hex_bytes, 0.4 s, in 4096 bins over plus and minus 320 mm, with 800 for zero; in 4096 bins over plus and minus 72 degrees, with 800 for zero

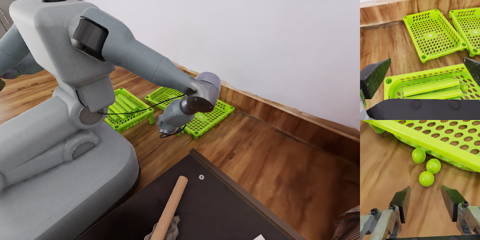R -21 812 809, 16 81 56, 96 0 -27, 46. L -449 486 1097, 68 57 46, 56 1 -83, 101. Camera 866, 0 66 75, 100 0 0

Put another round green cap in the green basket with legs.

8008028D98008008008B8800800800800800800000
